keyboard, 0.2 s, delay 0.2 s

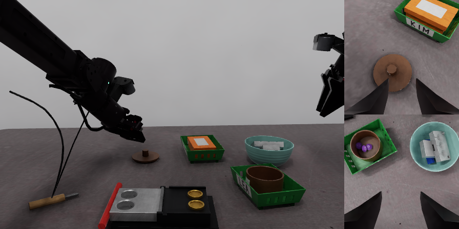R 321 137 621, -40 91 12, 30 0 95, 49. L -88 233 722, 53 70 48, 66 1 -75, 34. Camera 307, 0 23 97, 100 0 0

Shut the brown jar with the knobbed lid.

R> r1 L> f4 w4
